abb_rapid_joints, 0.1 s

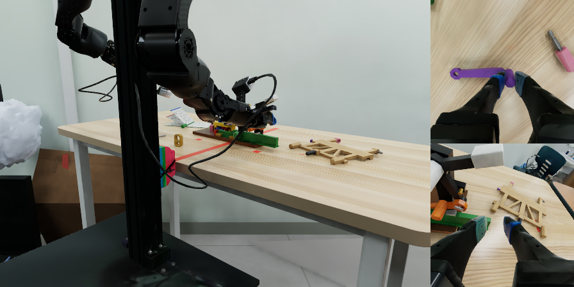R joints -15 4 -17 75 -8 -30 7, 301 -160 86, 93 -23 -29, -12 -93 35, 21. L joints -16 -52 39 69 -33 -39 38, 254 270 35, 16 -19 -97, -78 -63 0, 12. Camera -400 -547 230, 75 61 -25, 63 -77 0
T_ROB_R: MoveAbsJ [-15.1,4.2,-16.8,75.4,-7.6,-30.4,6.9], vmax, fine, tool0;
T_ROB_R: g_MoveTo 21.3;
T_ROB_L: MoveAbsJ [-15.6,-51.7,39.4,68.7,-32.9,-38.6,37.8], vmax, fine, tool0;
T_ROB_L: g_MoveTo 12.5;

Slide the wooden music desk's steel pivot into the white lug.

T_ROB_R: g_MoveTo 20.1;
T_ROB_L: MoveAbsJ [-15.3,-51.0,39.9,67.7,-31.1,-38.0,35.6], vmax, fine, tool0;
T_ROB_L: g_MoveTo 0.0;
